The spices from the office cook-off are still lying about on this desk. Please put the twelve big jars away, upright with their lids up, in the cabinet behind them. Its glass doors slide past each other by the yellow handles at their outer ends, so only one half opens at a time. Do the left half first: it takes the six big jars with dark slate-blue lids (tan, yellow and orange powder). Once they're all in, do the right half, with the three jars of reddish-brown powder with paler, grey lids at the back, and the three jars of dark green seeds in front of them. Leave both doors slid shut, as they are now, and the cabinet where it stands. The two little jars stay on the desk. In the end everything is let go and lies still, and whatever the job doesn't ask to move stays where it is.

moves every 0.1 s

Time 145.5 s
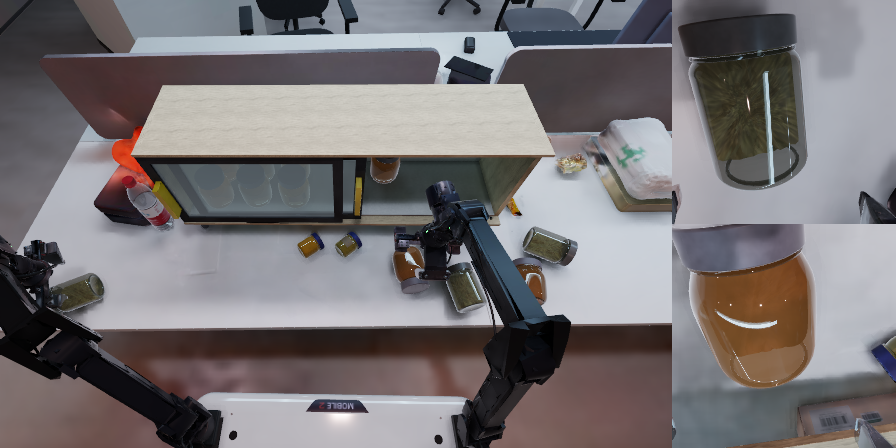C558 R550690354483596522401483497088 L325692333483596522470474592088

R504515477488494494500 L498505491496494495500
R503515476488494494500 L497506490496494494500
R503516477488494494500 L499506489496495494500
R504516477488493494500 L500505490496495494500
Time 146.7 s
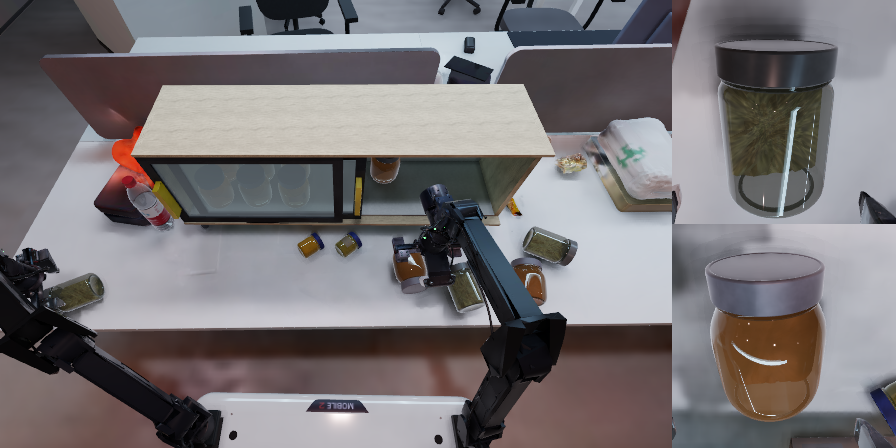C558 R550692349489598513401490487088 L322696329489598515459482589088

R502507491495500499500 L503497497
R501504495 L502499498
R501502497 L502500499
L501500499
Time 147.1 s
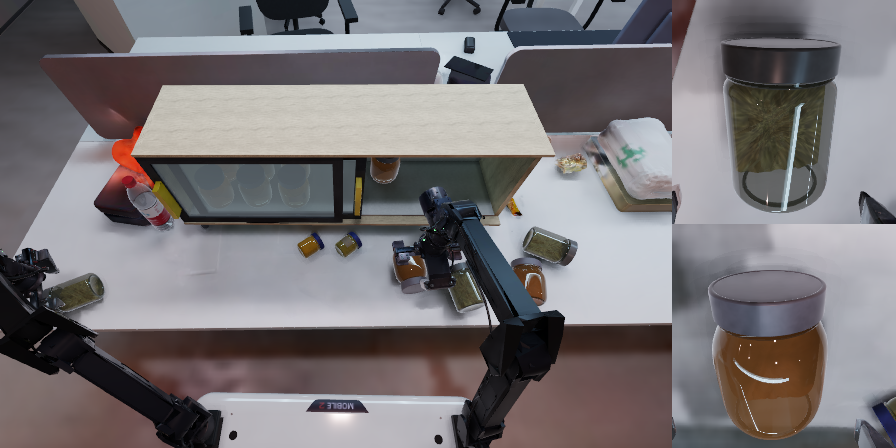C558 R551693347489599509401491487088 L323695329489598515459482589088

hold
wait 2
R498514502500499500500 L496514502501500501500
R497527504 L491526504502500503500
R496534506 L488533508502500503500
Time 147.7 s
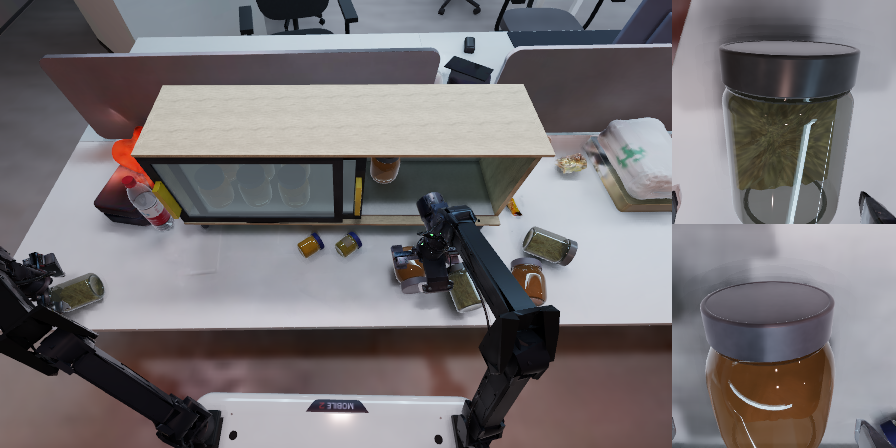C558 R551700346490599508401491487088 L322702329489598515459482589088

R495534507 L488531509501500502500
R495530507 L490531509
R495527507 L494533507499500498500
R496521506 L495526505
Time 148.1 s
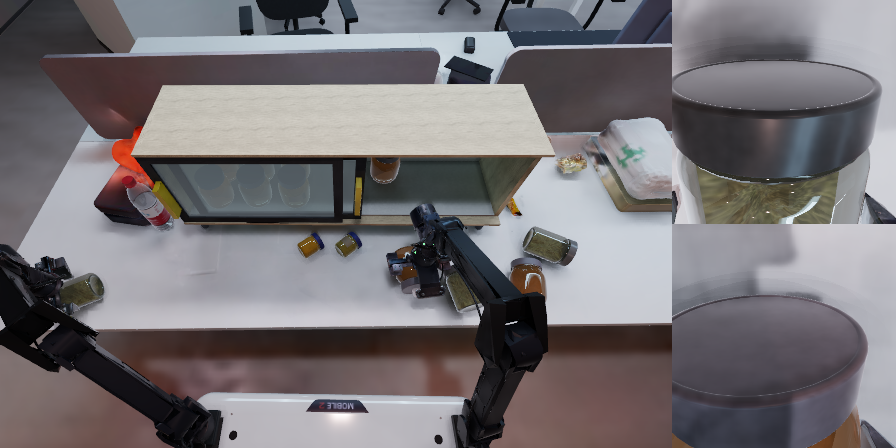C558 R549712348489599508401491486088 L320712331489598514459482589088

R496517505 L496520504
R497510504501500500476 L496512504500500500470
R498506503501500500476 L498509503500500499470
R498502502501500500479 L500505501500499499478
